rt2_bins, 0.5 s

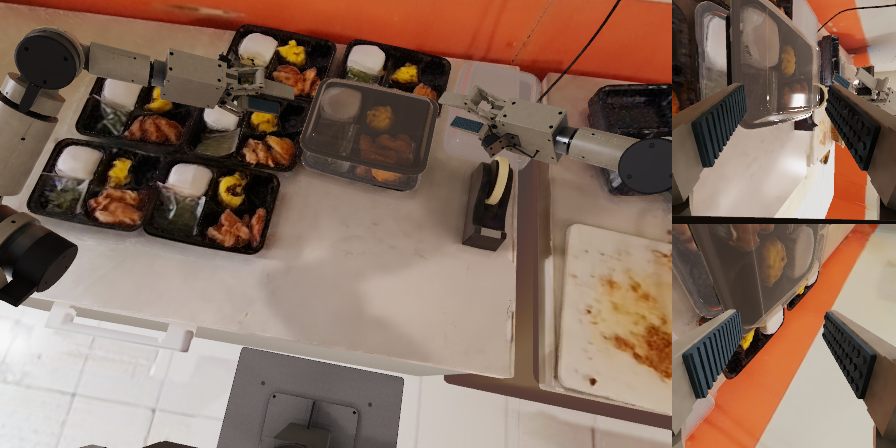R 640 -174 180, 47 75 -47, 5 51 86, 54. L 606 110 187, 26 -84 -48, -5 -51 86, 54. Camera 192 -61 764, 35 7 -94, 17 -98 -1

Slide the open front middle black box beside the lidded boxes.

0 94 125 166 128 128 128 160 101 168 175 128 128 128 69
